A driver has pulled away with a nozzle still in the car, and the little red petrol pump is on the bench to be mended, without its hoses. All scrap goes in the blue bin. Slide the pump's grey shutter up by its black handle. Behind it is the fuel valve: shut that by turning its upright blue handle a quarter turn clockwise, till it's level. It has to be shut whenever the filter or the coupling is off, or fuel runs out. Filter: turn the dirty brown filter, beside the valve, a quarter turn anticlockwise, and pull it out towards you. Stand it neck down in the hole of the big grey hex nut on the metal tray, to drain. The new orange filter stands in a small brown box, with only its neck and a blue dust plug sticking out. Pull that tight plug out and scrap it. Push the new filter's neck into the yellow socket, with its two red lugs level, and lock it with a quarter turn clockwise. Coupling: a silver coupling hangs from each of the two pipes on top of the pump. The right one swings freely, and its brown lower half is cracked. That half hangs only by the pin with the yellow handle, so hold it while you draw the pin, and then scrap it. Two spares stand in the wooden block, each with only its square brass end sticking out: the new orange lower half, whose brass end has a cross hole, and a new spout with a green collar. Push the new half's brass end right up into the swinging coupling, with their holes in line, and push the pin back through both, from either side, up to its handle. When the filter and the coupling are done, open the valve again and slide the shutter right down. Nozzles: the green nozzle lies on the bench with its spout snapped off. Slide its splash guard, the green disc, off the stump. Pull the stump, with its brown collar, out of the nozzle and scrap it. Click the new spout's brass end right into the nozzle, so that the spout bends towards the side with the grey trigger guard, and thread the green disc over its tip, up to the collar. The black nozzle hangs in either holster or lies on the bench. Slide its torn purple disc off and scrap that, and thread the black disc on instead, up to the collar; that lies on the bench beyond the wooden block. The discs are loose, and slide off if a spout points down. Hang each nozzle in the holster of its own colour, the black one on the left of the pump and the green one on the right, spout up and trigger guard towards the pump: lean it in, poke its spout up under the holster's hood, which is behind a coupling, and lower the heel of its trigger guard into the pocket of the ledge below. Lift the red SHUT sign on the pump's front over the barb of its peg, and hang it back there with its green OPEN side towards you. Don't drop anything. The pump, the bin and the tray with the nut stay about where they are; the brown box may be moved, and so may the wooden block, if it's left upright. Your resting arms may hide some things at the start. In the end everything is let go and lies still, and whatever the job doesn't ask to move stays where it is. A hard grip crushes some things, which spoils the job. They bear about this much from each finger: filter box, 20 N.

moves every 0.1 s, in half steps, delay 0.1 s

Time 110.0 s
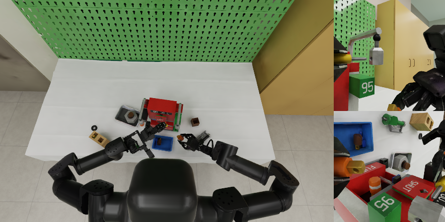C565 R526762327432550554548475584028e627698251 L503732337585499553501600500015e383720261

R483484513506520530490
R481482513506520532490
R481482511508520532490
R483484511508520532490
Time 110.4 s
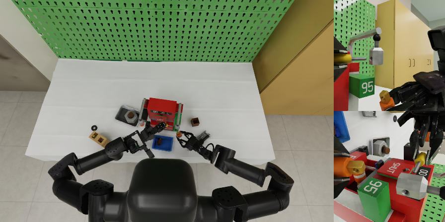C565 R524756331432529567565483574028e626703251 L503732337585499553501600500015e383720261

R481484511506520532490
R481484511506520532490
R481482511508518532490e472560501
R486468507505512522490e484536495
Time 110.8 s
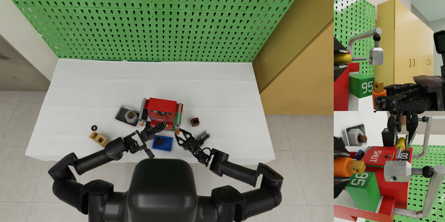C565 R520751334438509578578495563028e623711252 L503732337585499553501600500015e383720261

R492454504501508514490
R496464502502504506490
R500488502
hold
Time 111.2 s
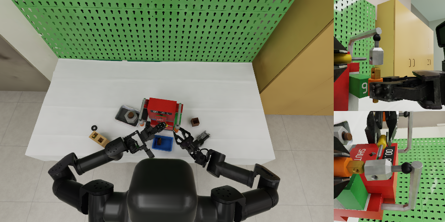C565 R519746334440505580580499560028e621714252 L503732337585499553501600500015e383720261

hold
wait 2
R506496502506500498490
R510494505510500495490
R508498504506500494490
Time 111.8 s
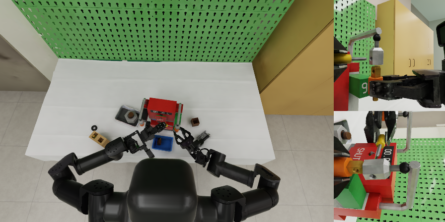C565 R520745335440503580580496560028e622713252 L503732337585499553501600500015e383720261

R504496504
R502492502502500496490
R500490500
R500490500
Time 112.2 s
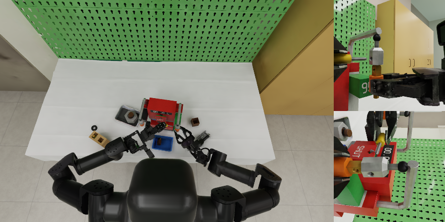C565 R520744335440504580580493560028e622712252 L503732337585499553501600500015e383720261

R500490500
R500488500
R500486500
R500486500
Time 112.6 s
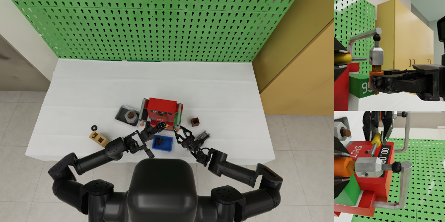C565 R520741335440504580580493560028e623711251 L503732337585499553501600500015e383720261

R500486500
R500486500
R500486500
R500486500
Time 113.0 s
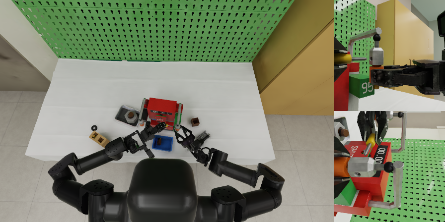C565 R520739335440504580580493560028e623710251 L503732337585499553501600500015e383720261

R500490502
R500494502
R500494502
R500494500
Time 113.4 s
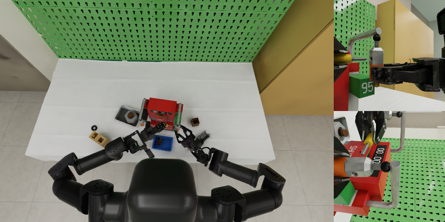C565 R521739335440504580580493560028e624709251 L503732337585499553501600500015e383720261

R500494500
R498496500
R500500500
hold
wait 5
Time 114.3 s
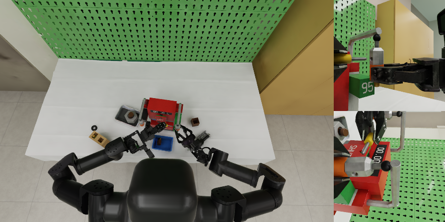C565 R521739335440504580580493560028e624709251 L503732337585499553501600500015e384720262

L504502502504500494490
L510502503509500488490
L516508501507500488490
L516508499505500490490
L514506499502500494490
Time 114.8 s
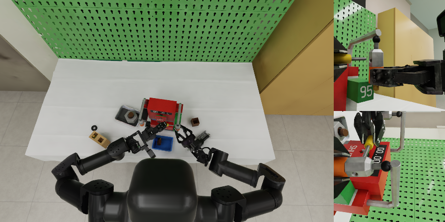C565 R521739335440504580580493560028e624709251 L505732337584489553509599507015e386723262

L512504499
L512500499
L514500499
L516500497
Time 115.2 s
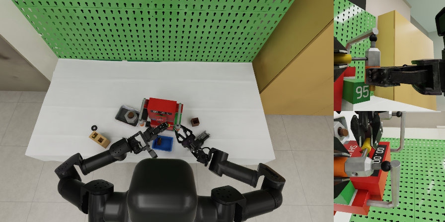C565 R521739335440504580580493560028e624709251 L507732337584488553510599507015e387725262

L516500497
L514498499
L514498499
L514498499
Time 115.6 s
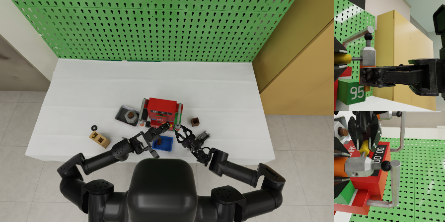C565 R521739335440504580580493560028e624709251 L510732337584488553510599506015e389727263

L512498499
L512498499
L516498499
L514498499
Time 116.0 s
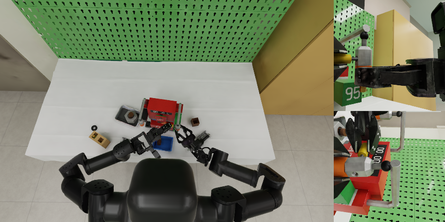C565 R521739335440504580580493560028e624709251 L512732336584488553510599507015e390728264

L512496499
L500500500
R496500498 L500500500
hold
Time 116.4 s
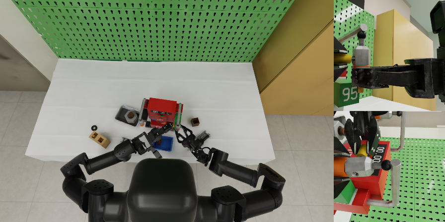C565 R521739335440504580580493560028e624709251 L512732336584488553510599507015e391729264

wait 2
L506500500
L510498501
L512498501
L512498499
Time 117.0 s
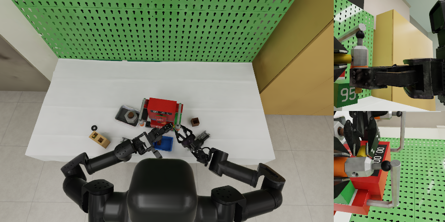C565 R521739335440504580580493560028e624709251 L514732336584488553510599506015e392729264

L508500500
hold
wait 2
R500500498498500500518 L502500500500498502519
R500500498498500500518 L502500500500498502519
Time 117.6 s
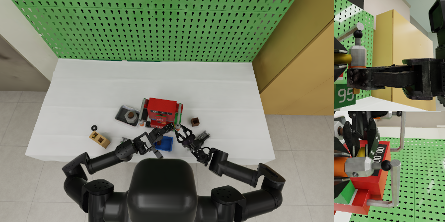C565 R520738335440504580580493560029e624709251 L514732336584489554509599507017e392730265

R500500500500500498515 L502500498500500500516
R506508504498502498505 L504498496500502498505
R506508502
R504506502
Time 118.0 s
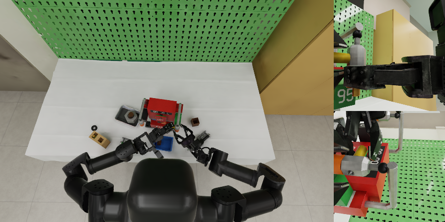C565 R520738335440503580580493560045e624709251 L515732336584488553510599507032e392730265

R504504500
hold
R519502475 L477506487500498500500
R535500452 L455510474
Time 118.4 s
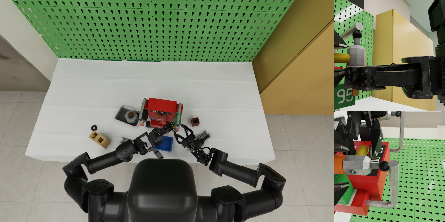C565 R522738334440503580580493560045e625708250 L514731335583488554510599507032e391729263

R530504456 L457512476
R522514457496500498500 L461526486498486504500
R523522449496502500500 L458540490498474504500
R521536443494504500500 L465552486494474502500
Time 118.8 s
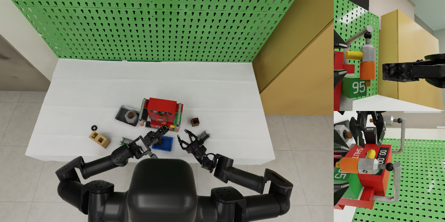C565 R528740324441504581580493559045e628703244 L504736333578489562508599508032e387728257

R515546441490504499500 L473552489494476500500
R511544442490504499500 L478542493496478500500
R511546444490504499507 L482542497494478502494
R513546443490504499507 L480544503496476502494
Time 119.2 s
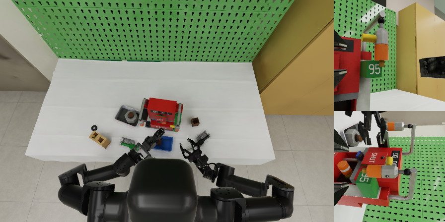C565 R531748313444509582582496557047e628702239 L499745332565492575505600506031e389732251

R515548443490504497505 L480544503496478500500
R515548443490504499505 L480544507496478500500
R513548441490504499500 L479542515496476502500
R513546443490504499500 L479542517496476502500
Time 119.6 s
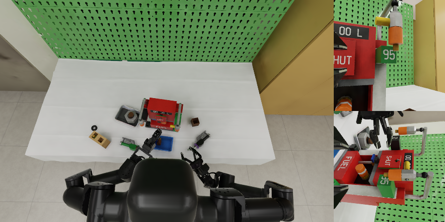C565 R535758301447516584585499553055e629703236 L493754335549494587503600505027e396739248

R504526464494502500500 L477546527496474502495
R499510486 L474552539496470502495
L482538531498478502500
L480534535498478502500
